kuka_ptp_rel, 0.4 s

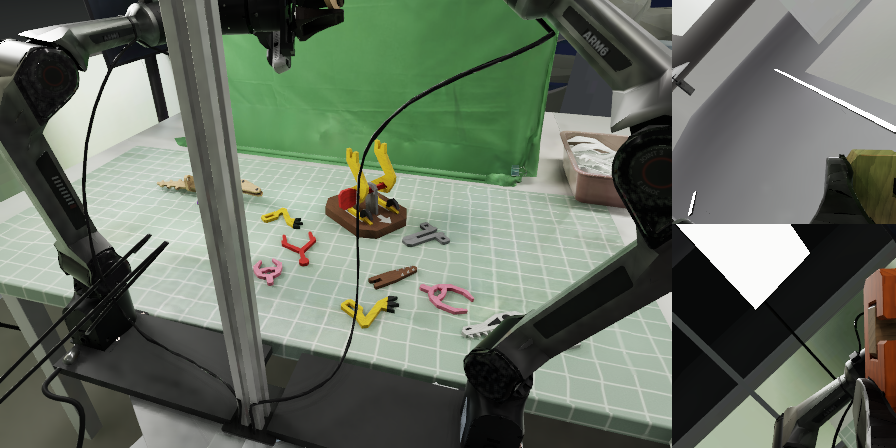R joints 59 67 -94 30 32 14, 131 24 564, 26 97 3, 74 -18 -65, 8. L joints -17 83 -83 -91 61 -49, 301 6 457, 24 -97 4, 67 19 71, 24. Camera -390 -207 531, 81 25 -54, 29 -96 0

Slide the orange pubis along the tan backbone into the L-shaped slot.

R: PTP_REL {A1 -0.41, A2 0.14, A3 0.15, A4 0.58, A5 0.01, A6 -0.54}
R: GRIP(0.0)
L: PTP_REL {A1 0.18, A2 0.34, A3 -0.43, A4 -0.24, A5 1.06, A6 -0.23}
L: GRIP(0.0)
